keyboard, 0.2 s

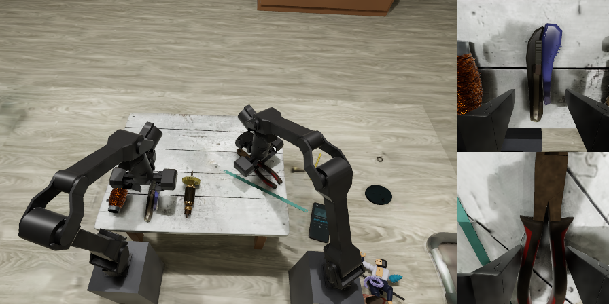R 122 829 518, 0 100 -1, 73 0 68, 41. L -228 783 396, 0 100 0, 100 0 -3, 54. Camera 1140, 2 82 57, 100 -2 0

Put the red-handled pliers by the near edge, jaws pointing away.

R> r8 x41 L> x1
